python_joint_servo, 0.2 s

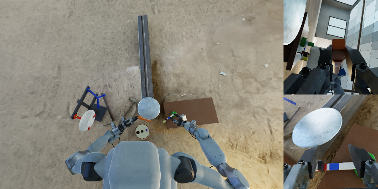R joints -101 27 30 100 49 2 -30, 361 -280 255, 60 62 -51, 62 -76 -19, 48. L joints 66 -51 19 -76 -116 27 48, 351 26 244, 54 -83 11, 19 25 95, 18. Camera 79 -26 1516, 36 1 -93, 0 -100 -1
right.servo_j([-1.767, 0.476, 0.520, 1.753, 0.864, 0.037, -0.517])
right.gripper.move(0.048)
left.servo_j([1.157, -0.894, 0.333, -1.323, -2.028, 0.467, 0.844])
left.gripper.move(0.018)

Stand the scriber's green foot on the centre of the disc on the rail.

right.servo_j([-1.915, 0.396, 0.649, 1.774, 0.795, 0.035, -0.441])
left.servo_j([1.087, -0.856, 0.390, -1.290, -1.847, 0.403, 0.952])
left.gripper.move(0.000)
